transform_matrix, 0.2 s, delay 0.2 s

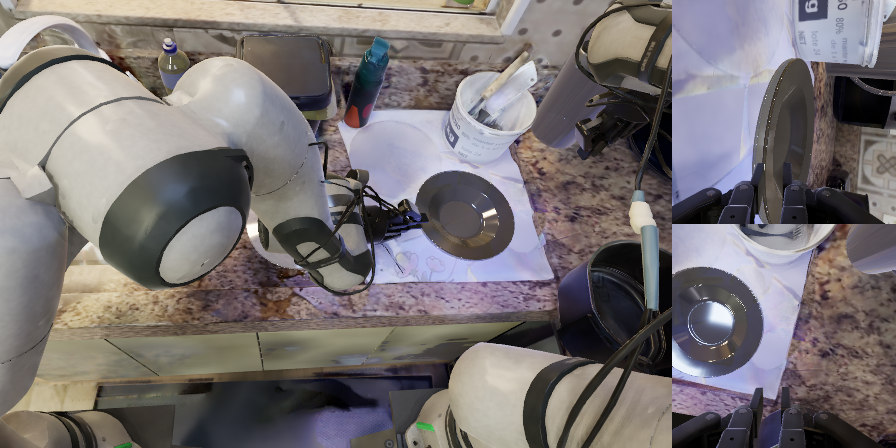R 413 -532 285, 2 -10 -99, 24 -96 10, 19. L 398 -292 57, 24 -90 -36, 10 -35 93, 19. Camera -16 0 844, 46 -13 -88, -7 -99 11
right matrix: 0.969 0.244 0.020 0.413 0.245 -0.964 -0.101 -0.532 -0.006 0.103 -0.995 0.285; gripper: 0.019
left matrix: 0.967 0.100 0.235 0.398 0.255 -0.346 -0.903 -0.292 -0.009 0.933 -0.360 0.057; gripper: 0.019

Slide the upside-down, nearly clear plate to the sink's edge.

left matrix: 0.966 0.128 0.224 0.383 0.258 -0.475 -0.841 -0.231 -0.001 0.871 -0.492 0.075
